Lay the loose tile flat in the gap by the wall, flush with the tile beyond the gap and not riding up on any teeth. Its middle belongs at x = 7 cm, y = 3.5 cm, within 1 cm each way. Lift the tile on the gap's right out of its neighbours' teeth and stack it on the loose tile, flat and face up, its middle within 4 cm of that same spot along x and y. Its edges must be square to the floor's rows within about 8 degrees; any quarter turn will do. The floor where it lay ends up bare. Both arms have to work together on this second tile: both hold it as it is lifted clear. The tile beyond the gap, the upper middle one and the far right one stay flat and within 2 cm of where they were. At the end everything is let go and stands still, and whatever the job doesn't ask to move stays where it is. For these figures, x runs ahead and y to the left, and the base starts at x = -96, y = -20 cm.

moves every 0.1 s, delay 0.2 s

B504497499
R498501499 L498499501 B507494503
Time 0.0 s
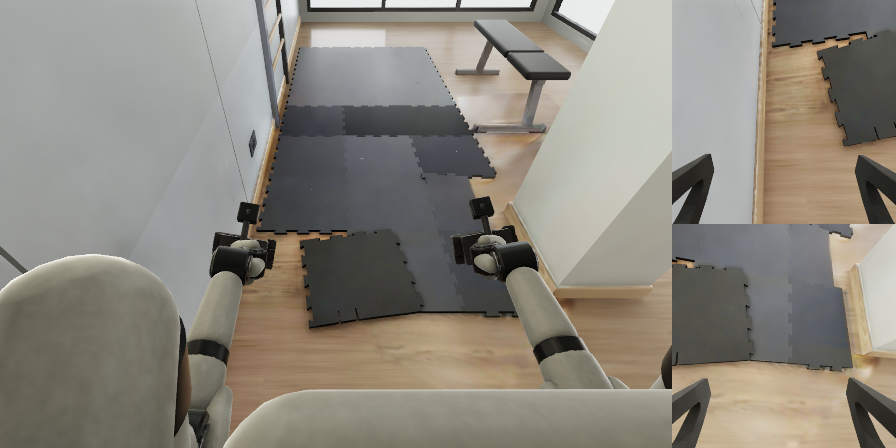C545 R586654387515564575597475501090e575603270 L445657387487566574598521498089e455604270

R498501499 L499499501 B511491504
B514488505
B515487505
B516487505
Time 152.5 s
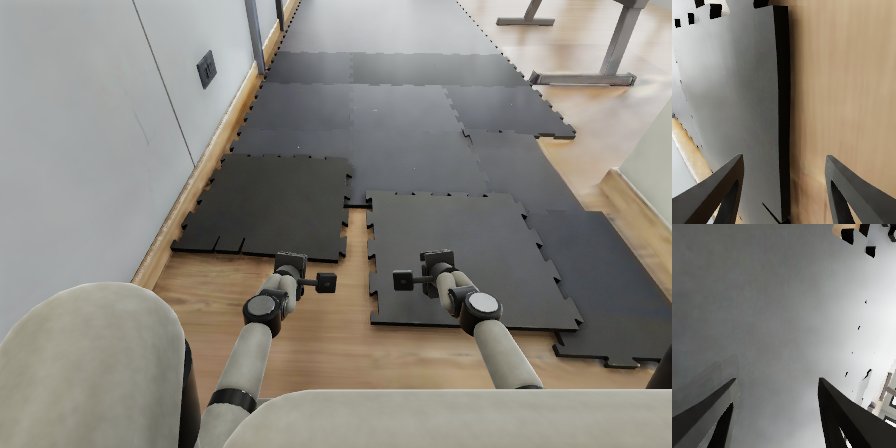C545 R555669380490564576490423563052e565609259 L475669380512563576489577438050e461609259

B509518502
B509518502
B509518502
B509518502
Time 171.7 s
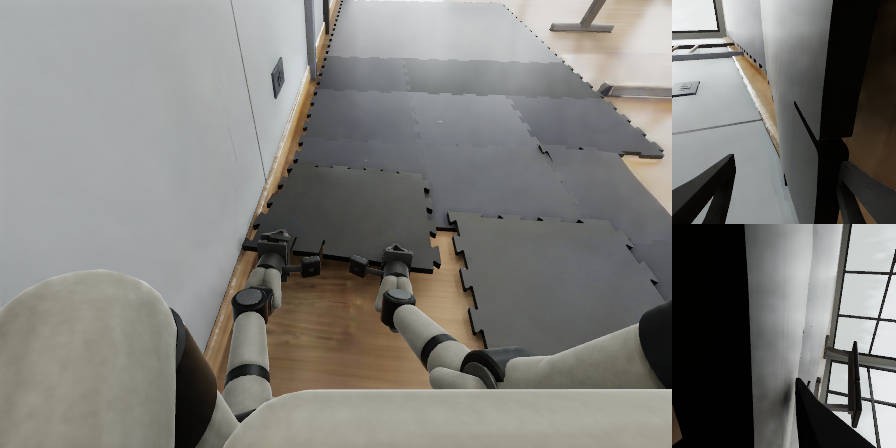C545 R538666392514530594504405530022e546599283 L466658392511532594495595469061e471608269

R500503498 L505499501
R500498499 L505499501
R500493499 L505499501
R499489499 L505501500
R499487499499500501490 L503504498
R499486499 L500508495
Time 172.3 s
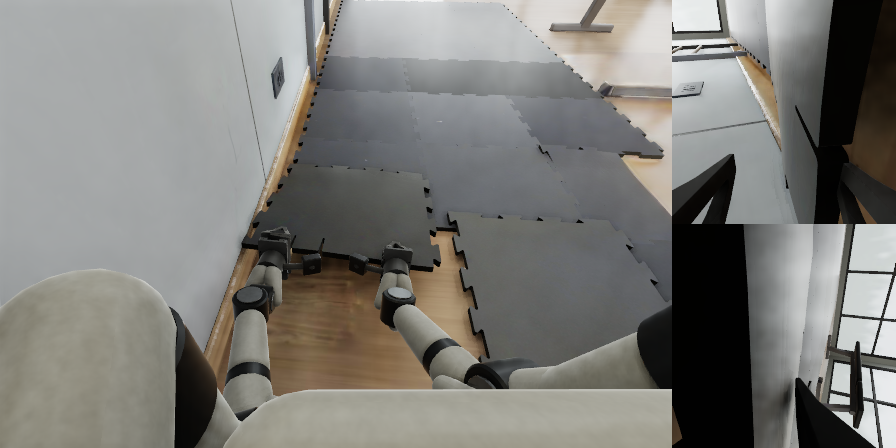C545 R537662393514533593505406532022e548602279 L467654394512529595495596472061e472607270

R499487498e501508484 L498513493496500500500
R499492498e498506488 L495522490494500501500
R499497497 L493528489493501501500
R500497500 L492528490492501501500
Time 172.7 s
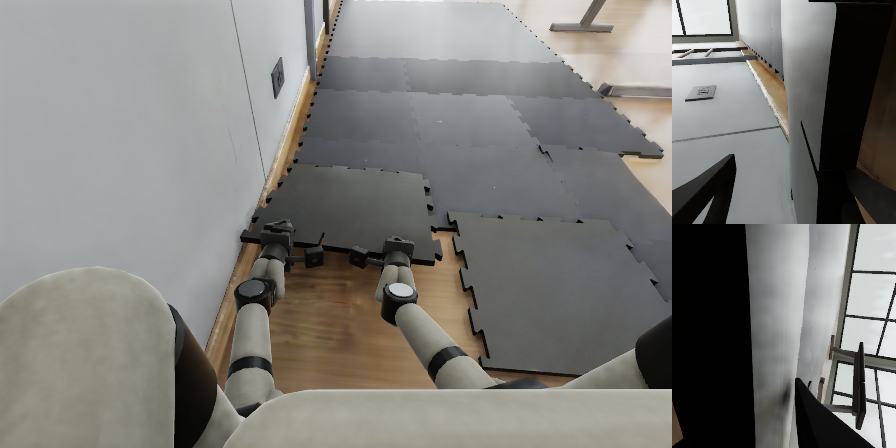C545 R537659392514534593505406534021e549604275 L469653395514527595496596473060e471607271

R501497500 L490525492493501502500
R501497500 L491520498494500502500
R501497500 L492517503495499501500
R501497500 L493514505497499501500
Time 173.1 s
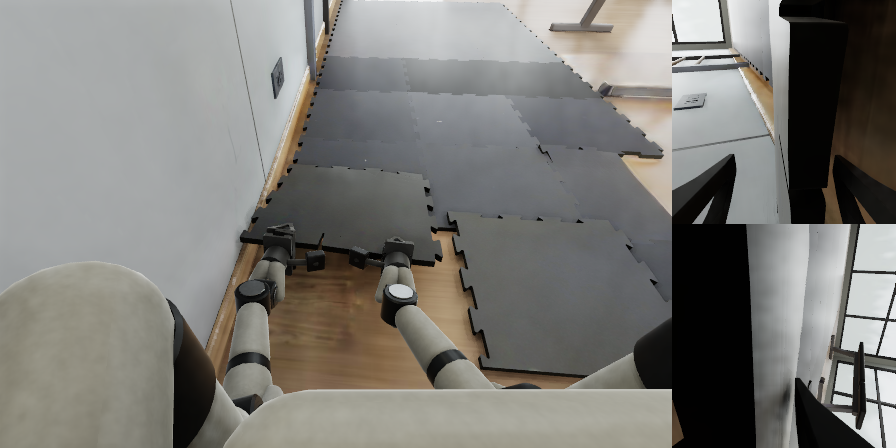C545 R537659392514534593505406534021e549604275 L470657397517531594495595469060e470605275

R502497499 L492513504497499502500
R502497500 L492513501496498502500
R501497500 L492513497496498502500
R500497500 L493515496496498501500
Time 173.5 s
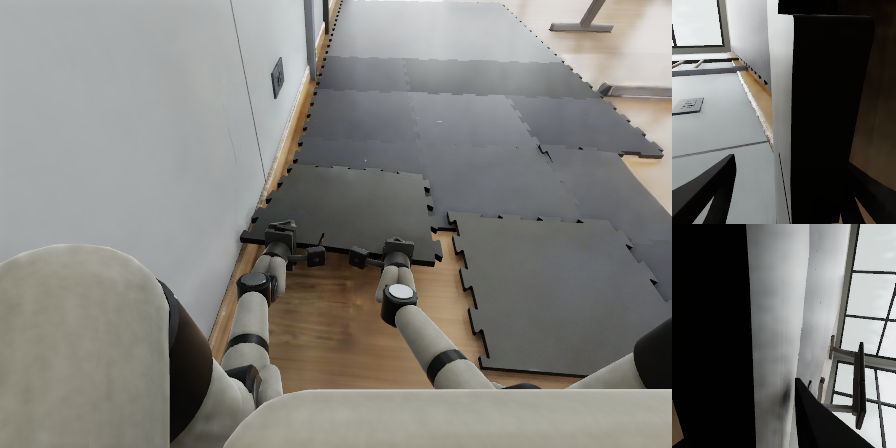C545 R537659392514534593505406534021e549604274 L470656401517530594495595470060e469601281

R501496500e495502495 L492517497496499501500
R501496500e495502495 L492516499496499502500
R501497499 L492512500496498502500
R500496500 L491512497497498502500
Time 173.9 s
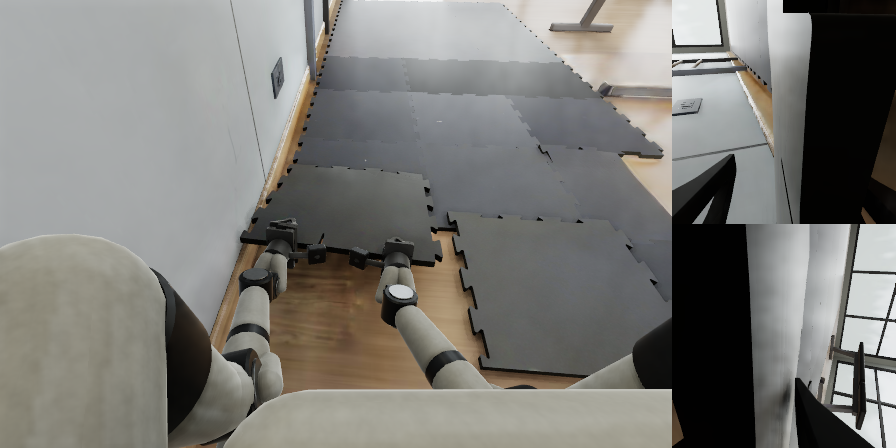C545 R537660392514534593505406534021e548605274 L471657402518531593495595469060e468599285

R500497500 L492514493496498501500
R500497500 L491516490496498501500
R501496500 L491515491496498501500
R501496500 L492518490495499501500
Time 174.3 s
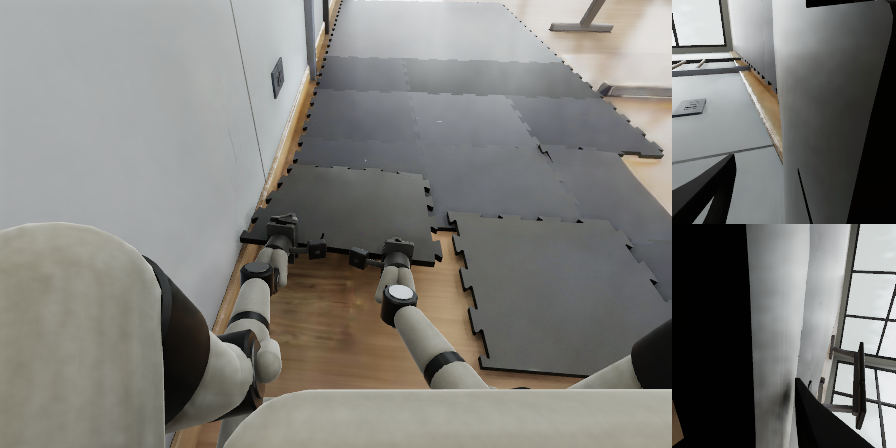C545 R537660392514534593505406534021e547605274 L471654405517529594495596472060e468596288

R500497500 L492519490495499501500
R500497500 L494511493497499502500
R501496500 L496507495e497502496
R501496500 L497502499
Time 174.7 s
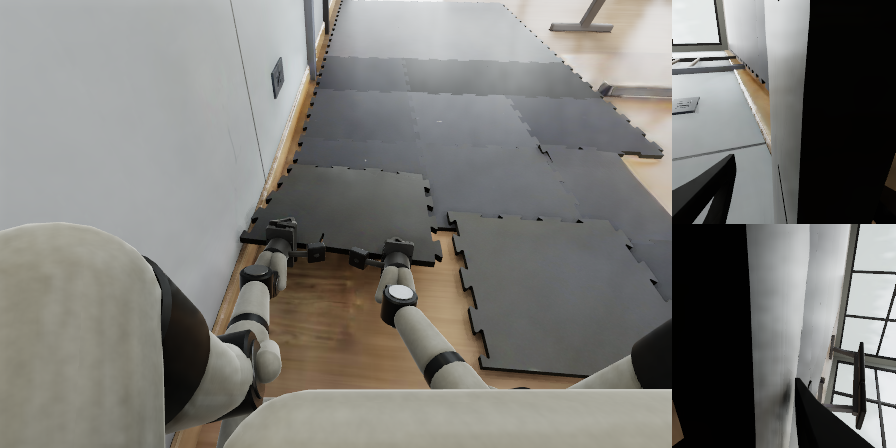C545 R537660392514534593505406534021e547605274 L469659402516532593495595468060e468597287

R501497500 L498503498
R500497500
R501496500
R501496500
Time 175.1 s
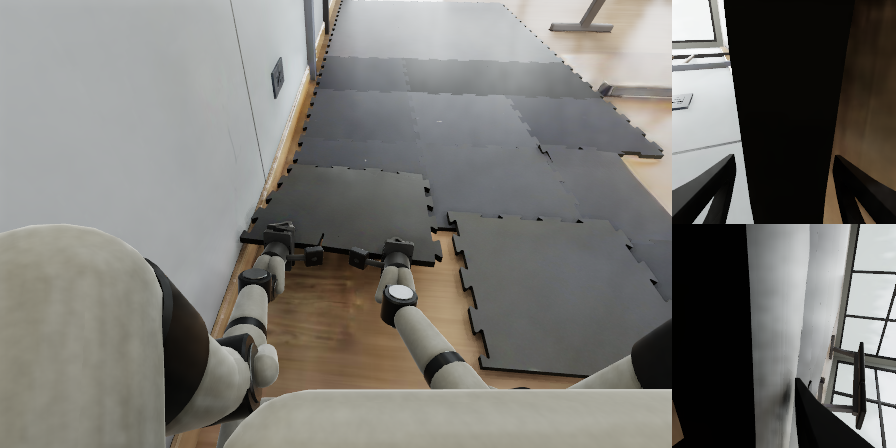C545 R537660392514534593505406534021e547605274 L468659402515533593494594468060e467597287

R501497500
R500497500
R501496500
R501496500
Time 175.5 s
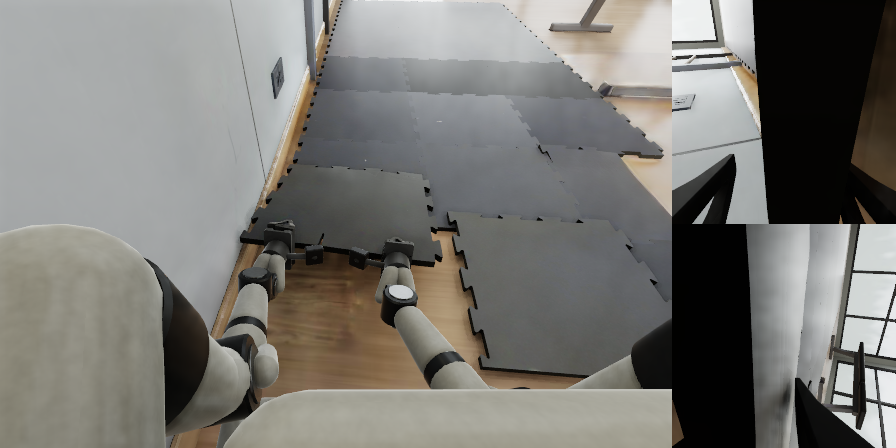C545 R537660392514534593505406534021e547605274 L468659402515533593494594467060e467597287

R501497500
R500497500
R501496500 L500499500500500500460
R501496500 L500500500500500500460
R500497500 L500499501500500500460
R500496500 L500499500500500500474
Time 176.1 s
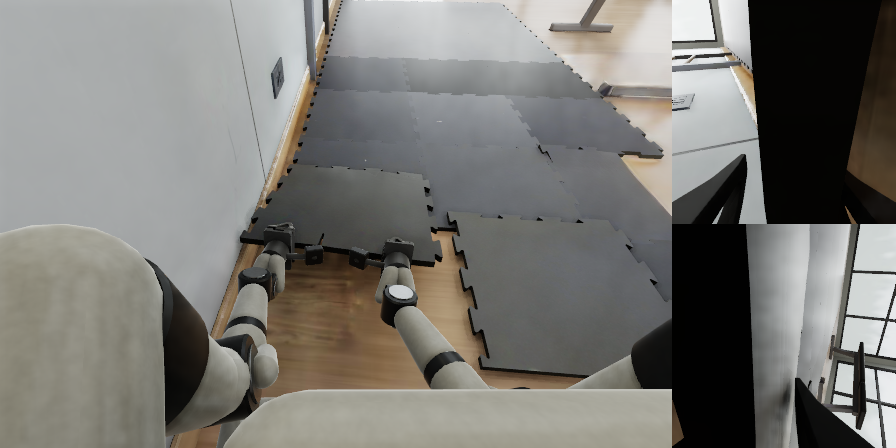C545 R537660392514534593505406534021e547605274 L468660402515533593494594467026e467597287

R501496501 L500502499499500500481
R501497500 L500501499499500500481
R501497500 L500500500499500500481
R501498500
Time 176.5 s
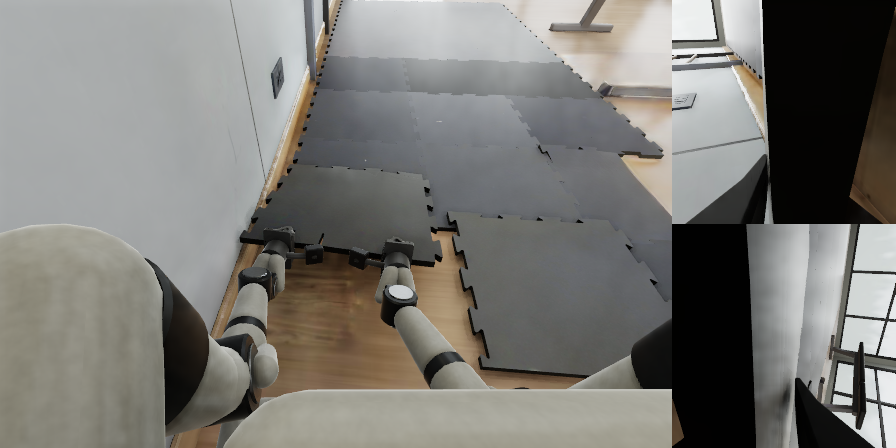C545 R537659392514534593505406533021e547605274 L468659402515532593495595468020e467597287

R500498500
R501498500
R501498500
R501492500504500499490 L500494500503500499490
R502486499508500498490 L501489500507500499490
R501482499511500498490 L501484500511500498490
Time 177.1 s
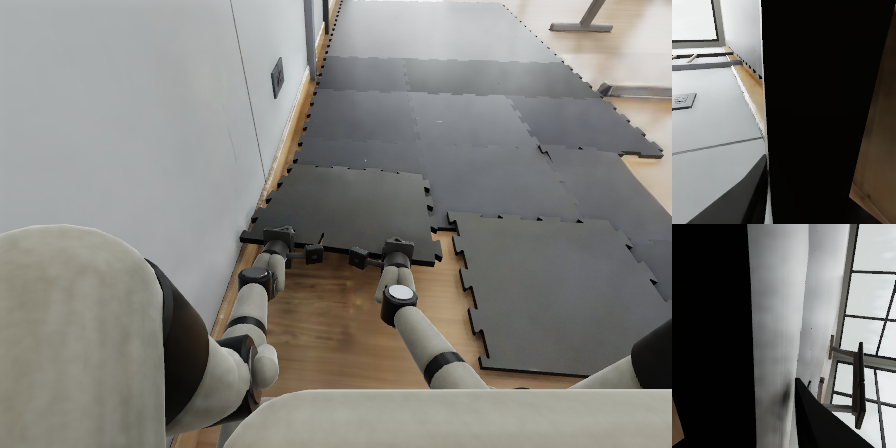C545 R537658392514532594505405531020e547605273 L468658403515531594495595470018e467597286

R502483498511500498483 L502484499511500498484
R504474501513499498484 L503478499512500498484
R506464507515499498484 L505469501514499498484
R508456510517499497490 L507462502516499498490
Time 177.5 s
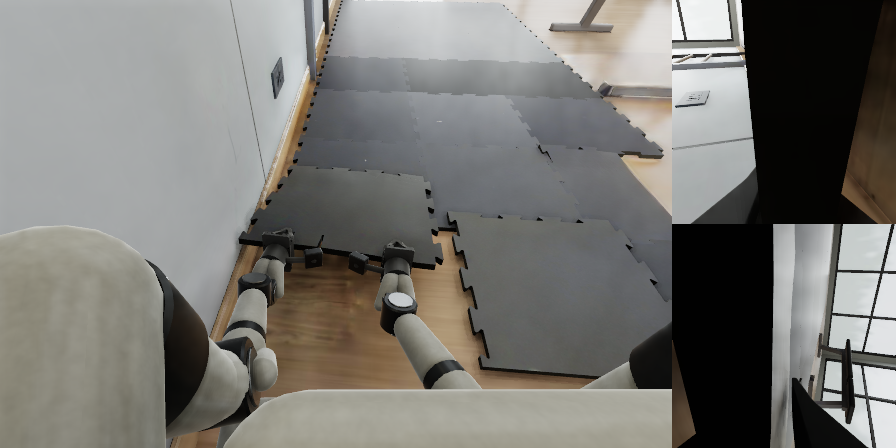C545 R537658389514524596504403524017e548606271 L468657400515523596496597477017e468599284

R508452511518499497490 L506458503517498497490
R512449515516497498490e504501497 L509454504516496498490
R515447520515495498490e508500499 L511451505515495498490
R517442524515495497490 L512446507515494499490
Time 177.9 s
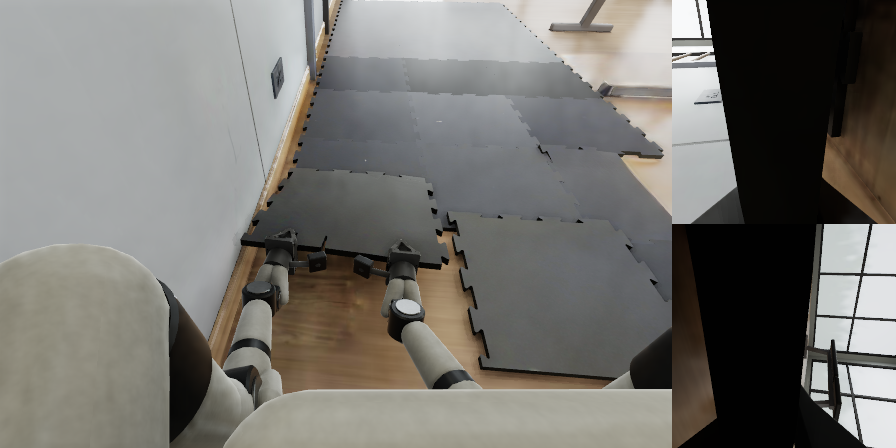C545 R540656387512519598503402518017e550608268 L471655396514518597497598482017e470603277

R516437526516495498490 L511441509516494499490
R511441524516497498490 L506444512515496499490
R506446522515499498490 L501449515515498499490
R501451519514500499490 L498454516514499500490
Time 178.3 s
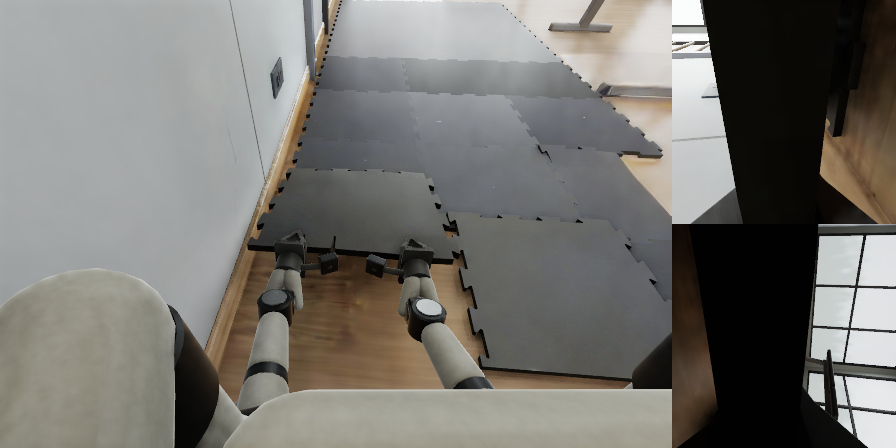C545 R546652389506516598501401516017e553609265 L476652394508516598499599484017e474607270

R501452518514500499490 L498455515514499500490
R501452519514500499490 L498455515514499500490
R501451519514500499490 L498454515514499500490
R501455518512500499490 L498458514512499500490
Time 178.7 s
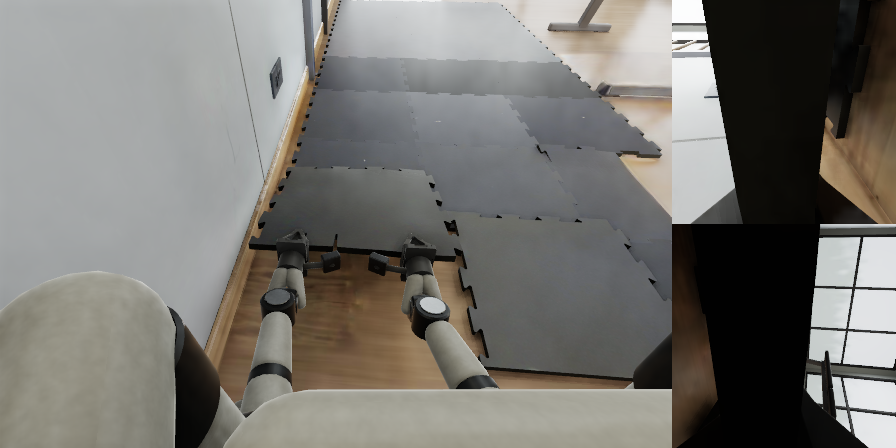C545 R546651389506515599501401515018e554608266 L476651394508515599499599485017e475607270

R500467513509500499490 L498469510509500500490
R499485506504500499490 L497488503504500500490
L499505497
R501509496 L500511494
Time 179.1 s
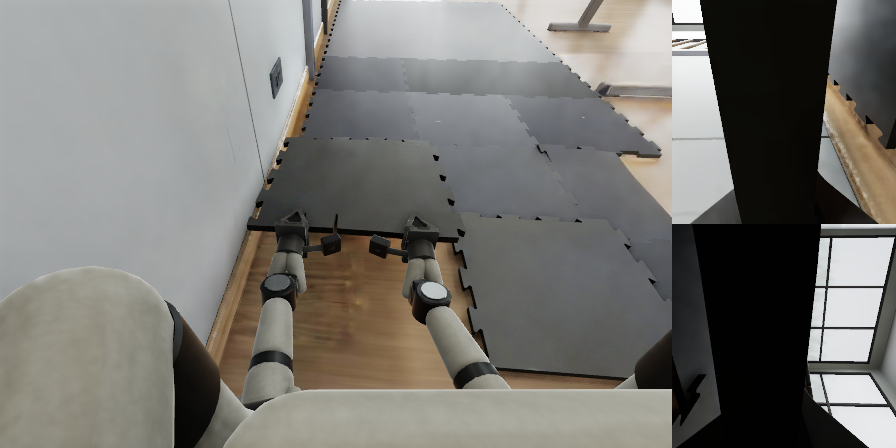C545 R546637395505502600500400502018e554608268 L476637399507502600500600498017e475607272

R501506497 L500508495
L500502499
R501494503 L500496502
R502492503 L501494502
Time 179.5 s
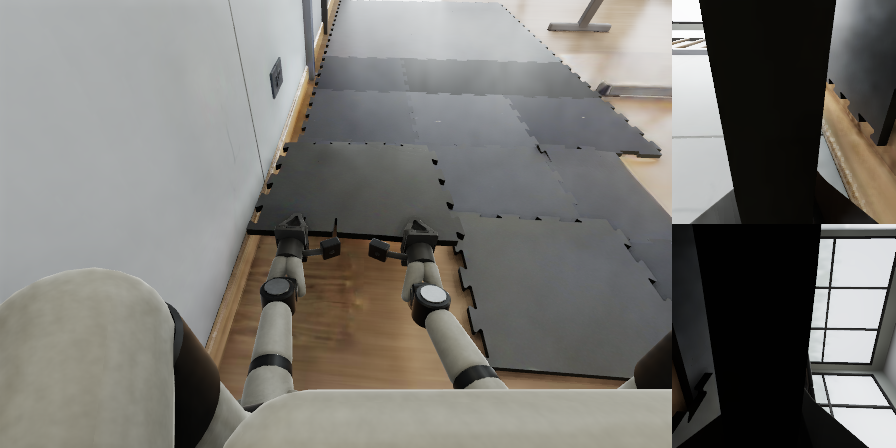C545 R545642393505506600500400506018e554608267 L476642397507505600500600495017e475607271

R501493503 L501495502
R501494503 L500496501
R502495502 L500497501
R502496501
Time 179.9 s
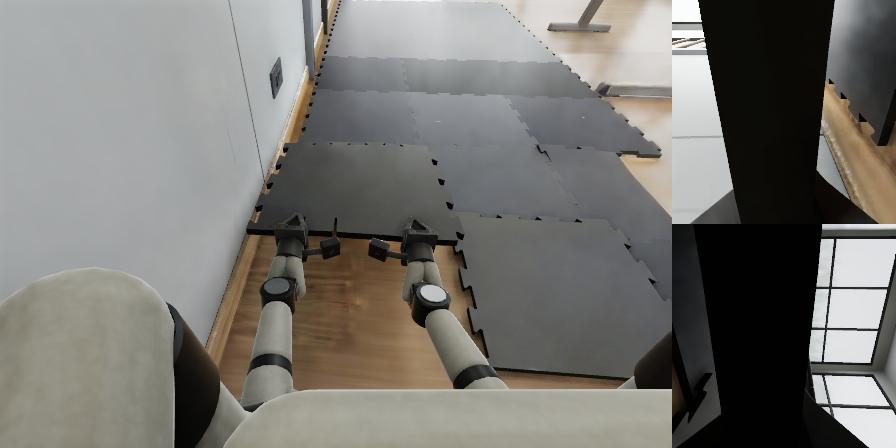C545 R545641393505505600500400505018e554608267 L476641398507505600500600495017e475607272

R501498500
R502498500
R501498500
R501498500
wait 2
B495501500
B490501500
B485502500
B482502500
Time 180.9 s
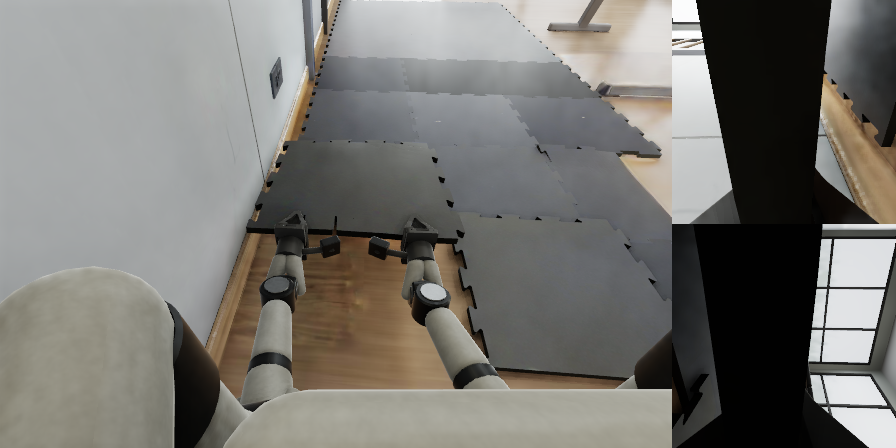C545 R545640394505504600500400504018e554608267 L476640398507504600500600496018e475607271

B481502499
B480502499
B480502500
B480502500
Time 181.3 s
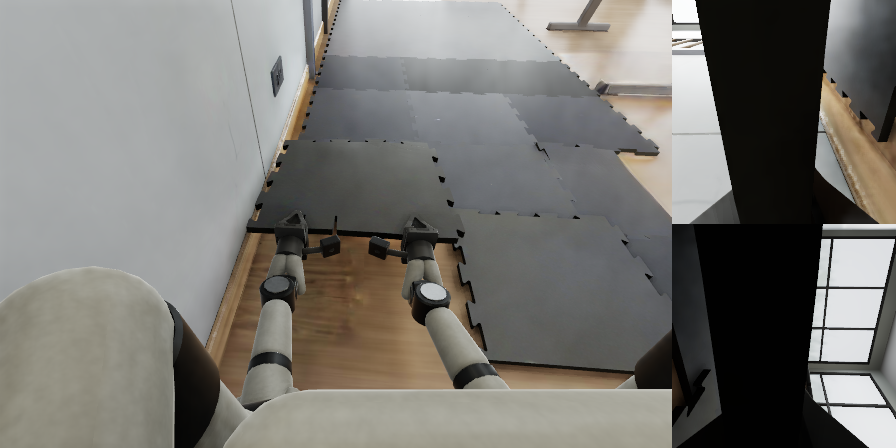C545 R546640394505504600500400504018e554608268 L476640398507504600500600496018e475607272

B480503500
B481503500
B481503500
B481503499
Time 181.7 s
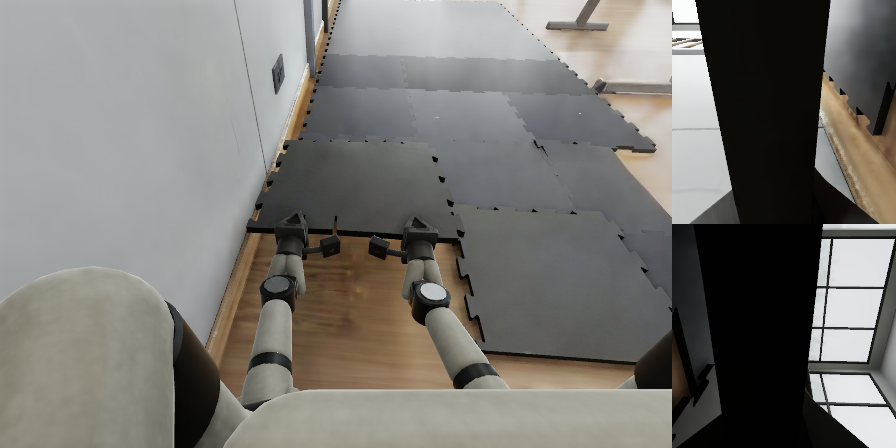C545 R546640394505504600500400504018e554608268 L476640398507504600500600496018e475607272

B481503499
B480503500
B480503500
B480503499
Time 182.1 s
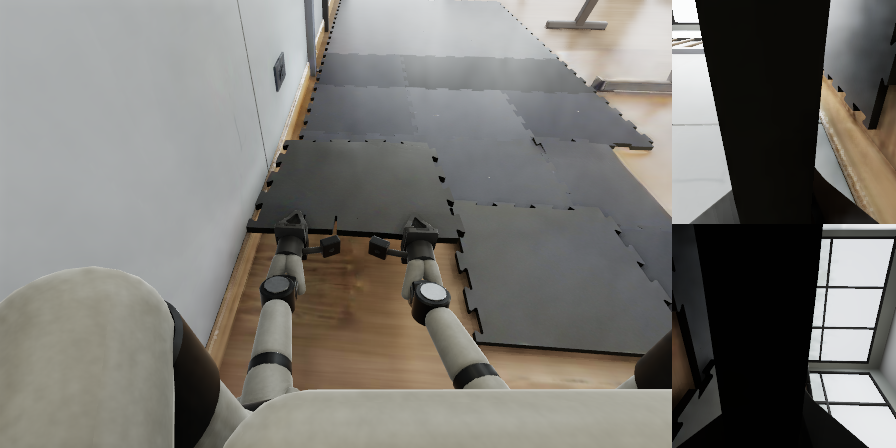C545 R546640394505504600500400504018e554608268 L476640398507504600500600496018e475607272

B480503499
B481503500
B481503500
B481503499
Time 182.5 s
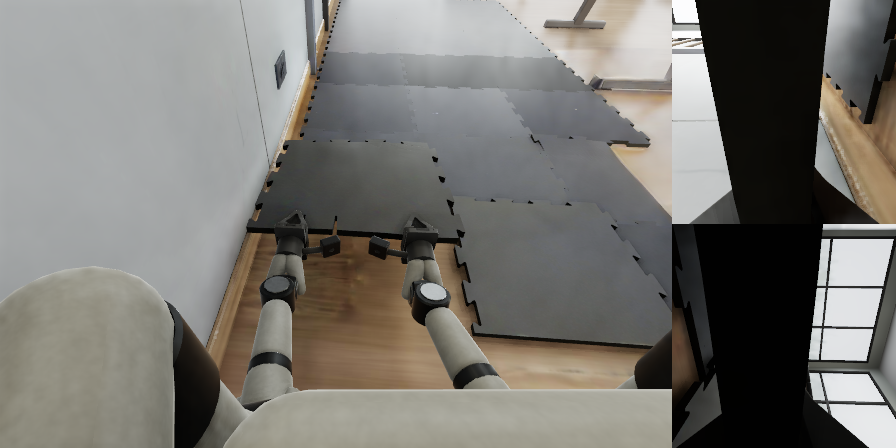C545 R546640394505504600500400504018e554608268 L476640398507504600500600496018e475607272

B481502499
B480502499
B480502500
B480503500
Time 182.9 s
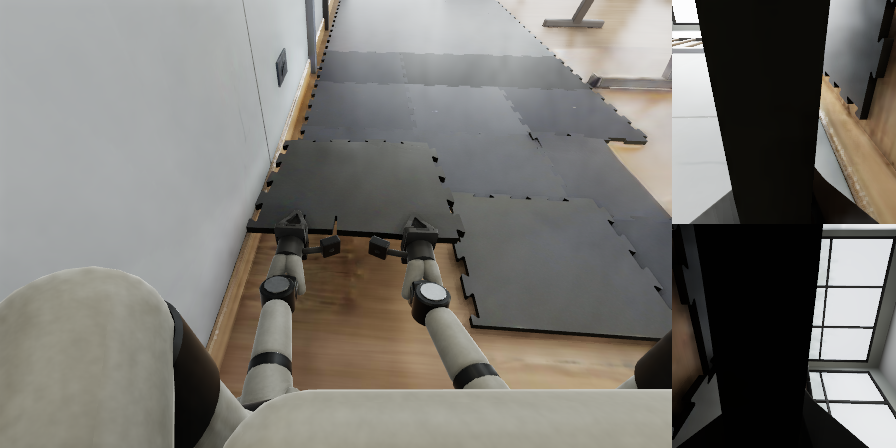C545 R546640394505504600500400504018e554608268 L476640398507504600500600496018e475607272

B480503499
B480503499
B481503500
B481503500
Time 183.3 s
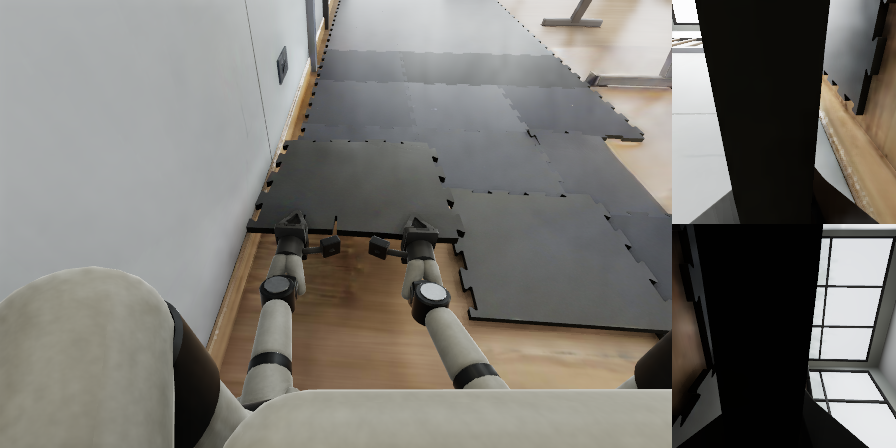C545 R546640394505504600500400504018e554608268 L476640398507504600500600496018e475607272

B481503499
B481503499
B480503499
B480503500
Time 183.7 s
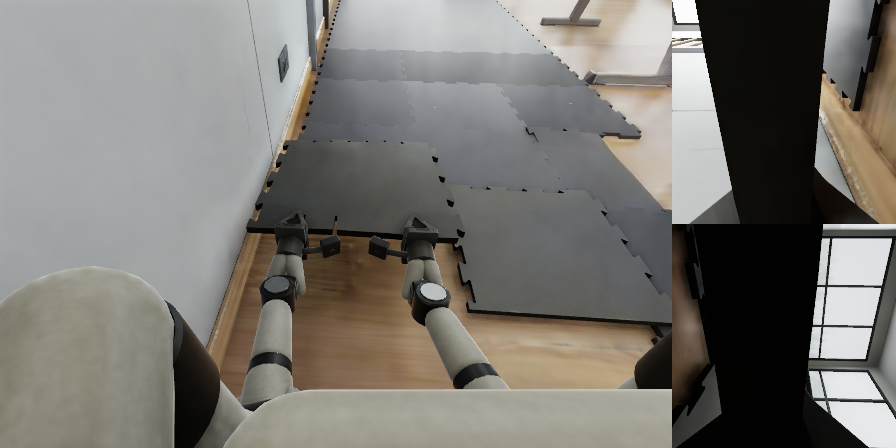C545 R546640394505504600500400504018e554608268 L476640398507504600500600496018e475607272

B480503500
B480503499
B481503499
B481503500
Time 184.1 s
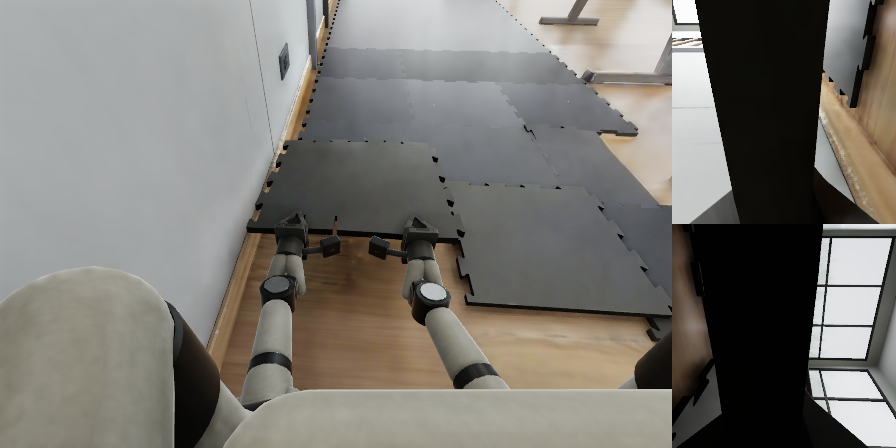C545 R546640394505504600500400504018e554608268 L476640398507504600500600496018e475607272

B481503500
B481503499
B480503499
B480502499
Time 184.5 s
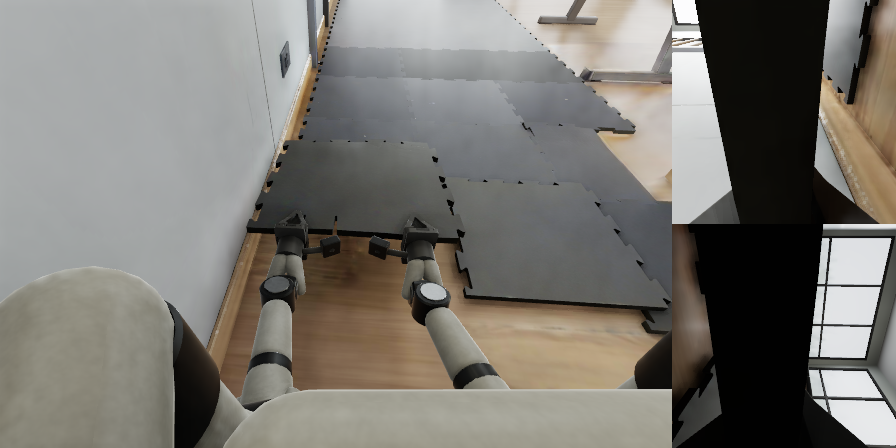C545 R546640394505504600500400504018e554608268 L476640398507504600500600496018e475607272

B480502500
B480503500
B481503499
B481503499
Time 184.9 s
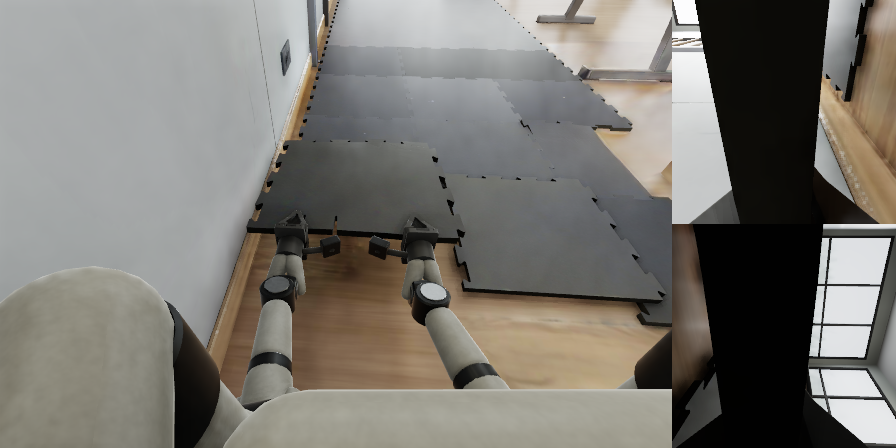C545 R546640394506504600500400504018e554608268 L476640398507504600500600496018e475607272

B481503500
B480503500
B480503499
B480503499
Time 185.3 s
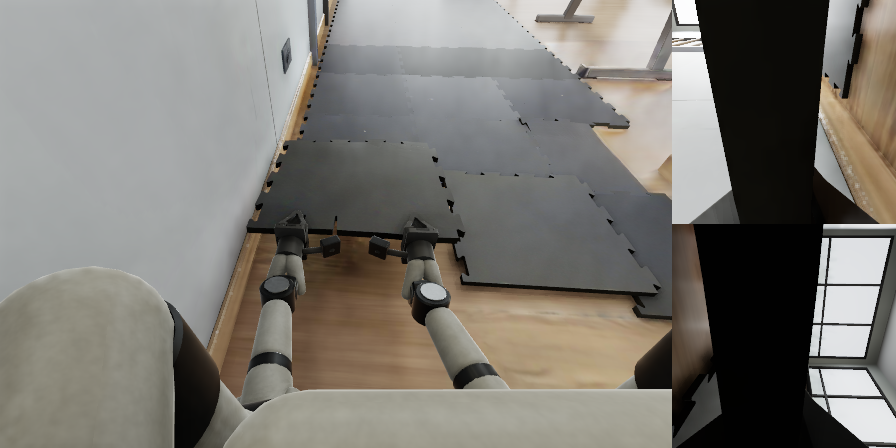C545 R546640394506504600500400504018e554608268 L476640398508504600500600496018e475607272

B480503500
B481503500
B481503499
B486502499
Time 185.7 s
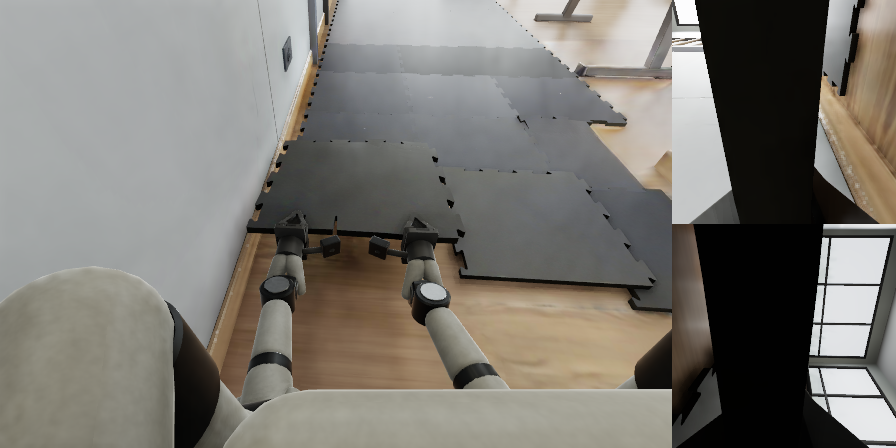C545 R546640394506504600500400504018e554608268 L476640398508504600500600496018e475607272

B490502500
B495501500
hold
hold
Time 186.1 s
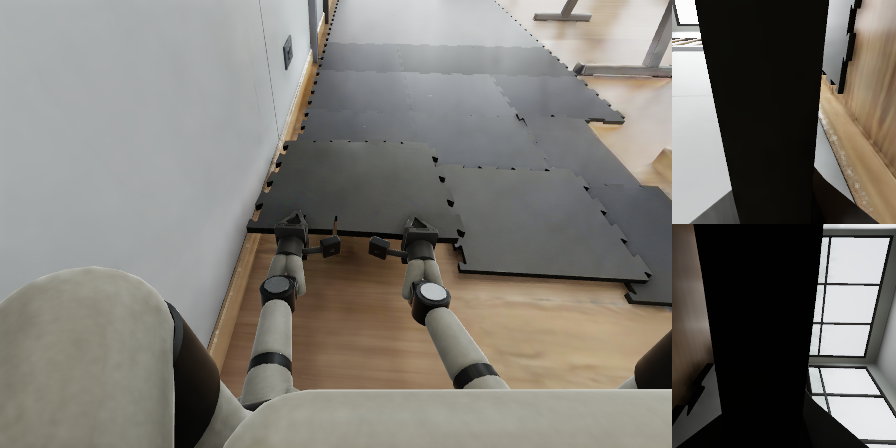C545 R546640394506504600500400504018e554608268 L476640398508504600500600496018e475607272

hold
R500503498495500501490 L499503498496499500490
R499506497491500501490 L499505496491499501490
R499507496491500501490 L498507496491500501490
R499510494491500501490 L498510495490500501490
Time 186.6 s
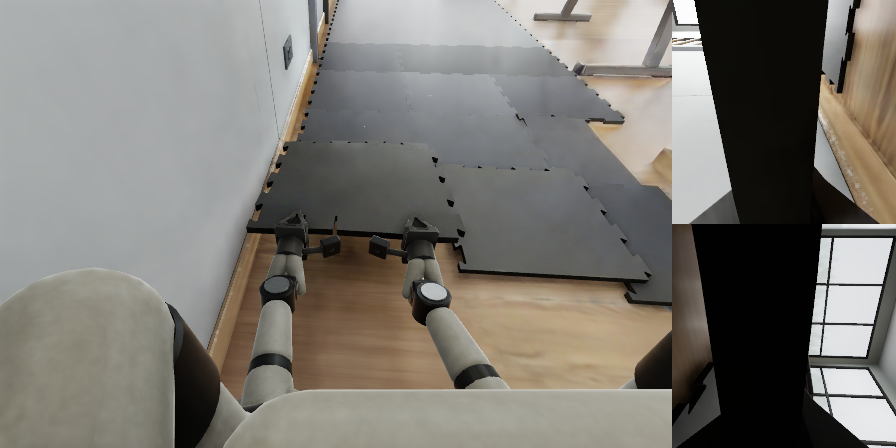C545 R545640393505510599500401510018e555608266 L476640397507509599499600491018e476607270

R499510494489500501490 L498509495489500501490
R498507496491500501490 L497507497490499500490
R498504497496500501490 L498504498495499500490
R499501498
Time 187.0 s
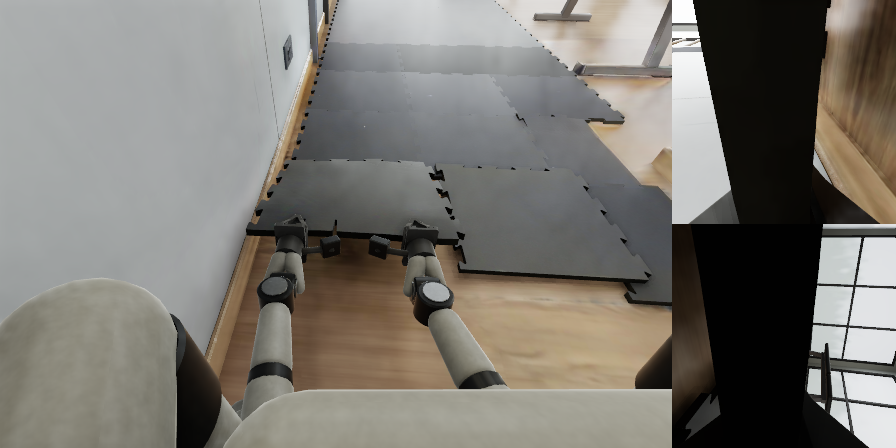C545 R545643392505522597500402522018e556609263 L476643396507520598499598480018e476609267

L498499501
L498499501
L498499501
hold
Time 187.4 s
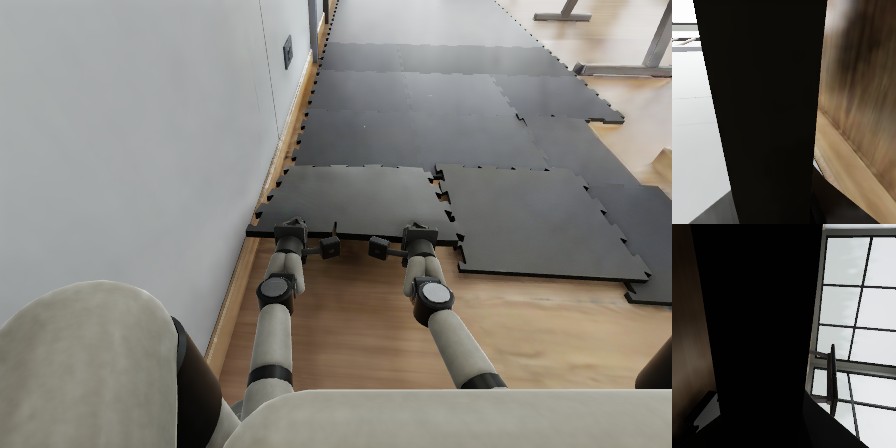C545 R545643392505522597501402522018e556609263 L476643396507521598499598479018e476609266

hold
hold
hold
hold
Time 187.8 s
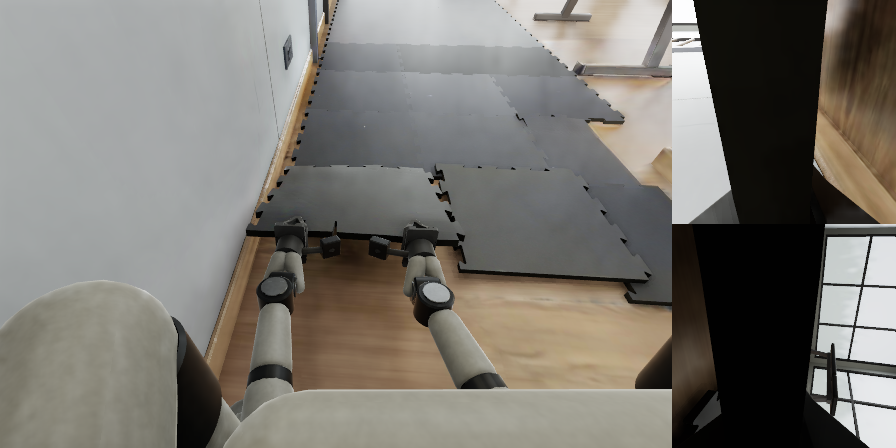C545 R545643392506522597501402522018e556609263 L476643396507521597498598479018e476609266

hold
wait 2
R497501502 L499502501
R496503503 L498504503
R496506503 L498506503
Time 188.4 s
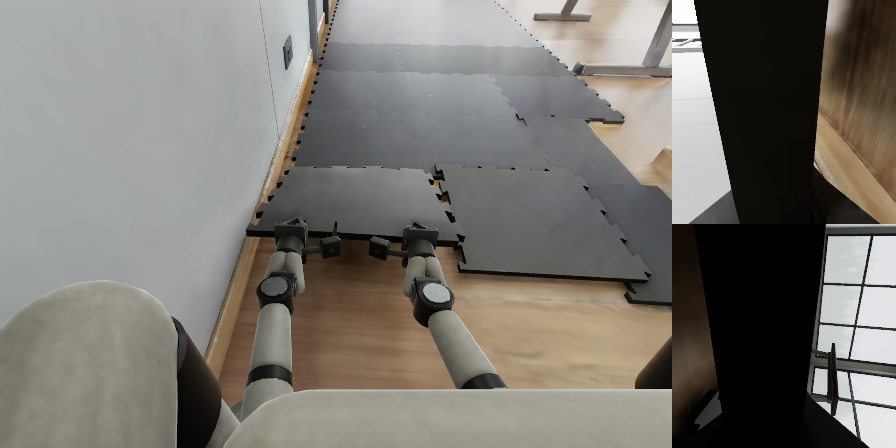C545 R545643392506522597501403522018e556609263 L476643396507522597498598478018e476609266

R497505503 L499506501
R497503503 L499504501
R498502504 L499503502
R498500504 L500501502
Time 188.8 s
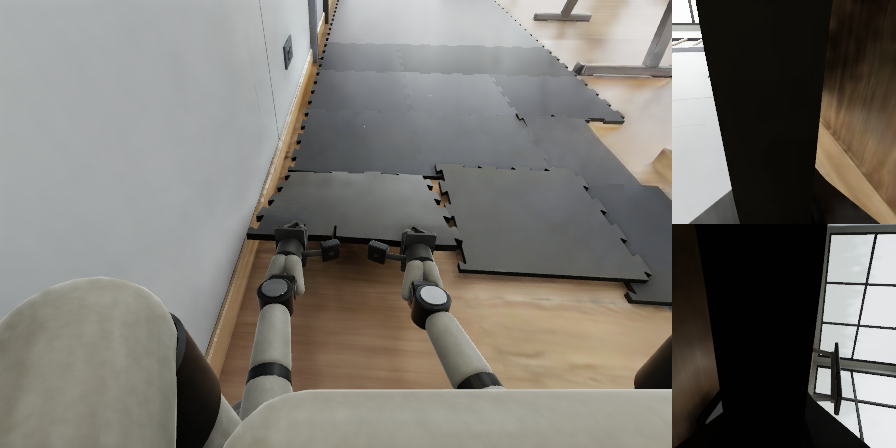C545 R545647391506523597501403523019e555609264 L476647396507523597498597477018e476608268

R499501504 L500502502
R498503504 L500504502
R498503504 L500504502
R499504504 L500504502
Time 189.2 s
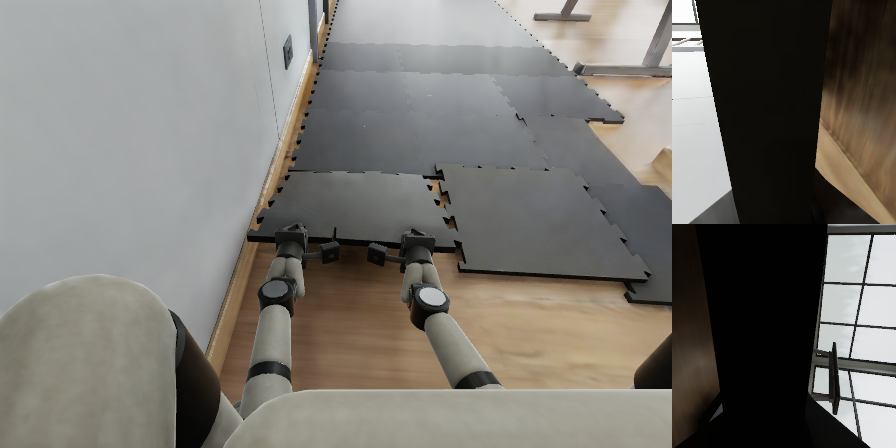C545 R545649391506521597501402521019e554608265 L476649396507521597499598479018e475608269

R499505504 L500506502
R499505504 L500505502
R499503504 L500503502
R498501504 L500502502
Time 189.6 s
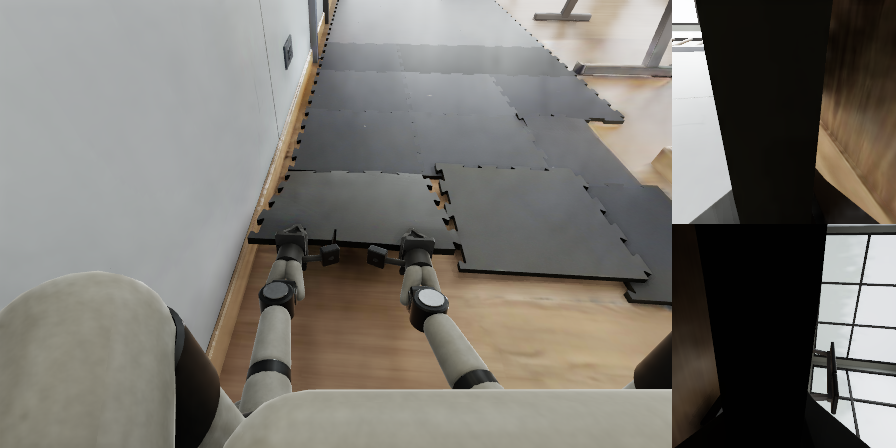C545 R545650391506521598501402521019e554608266 L476650396507521598499598479018e475607270

R498501503 L499501502
R498501503 L500501502
R498501503 L500501502
R498501503 L500501502
R498501503 L500501502
R498501503 L499501502
R498501503 L499501502
R498501503 L500501502
R498501503 L499501502
R499501503 L500501502
R498501503 L500501502
R498497504 L500498503
R499494505 L500494503
R498491505 L500491504
R498489505 L500489504
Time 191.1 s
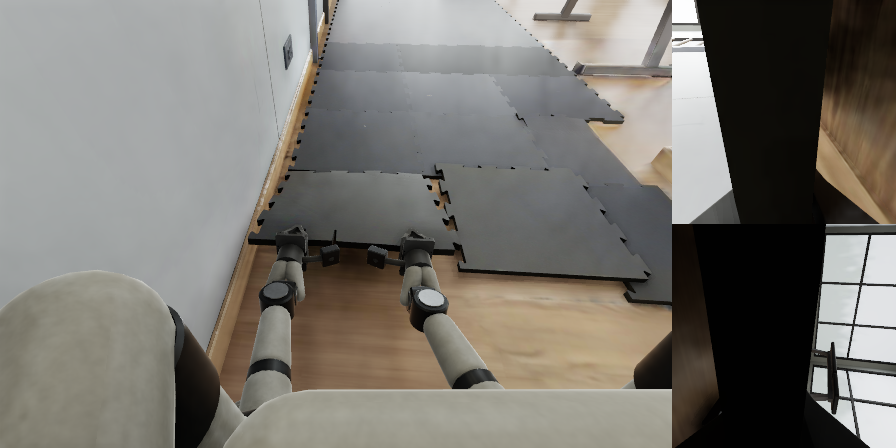C545 R545650392506522597501402522019e554608266 L475650396507521597499598479018e475607270

R499491508 L501492508
R500493511 L502495511
R500494511 L502495511
R500495511 L501496511
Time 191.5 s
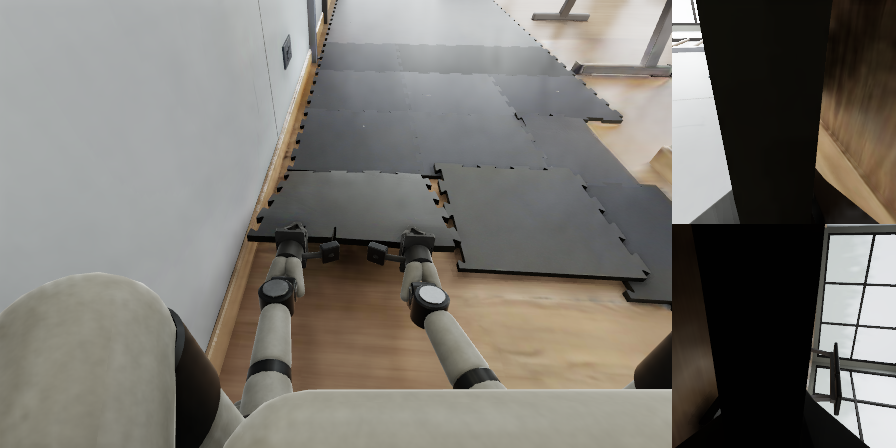C545 R545649392506522597501403522018e554608266 L475649396507522597498598478018e475607270

R499496509 L501497510
R499498508 L500499508
R498499507 L499499507 B506500497
R497500507 L498500506 B507500495
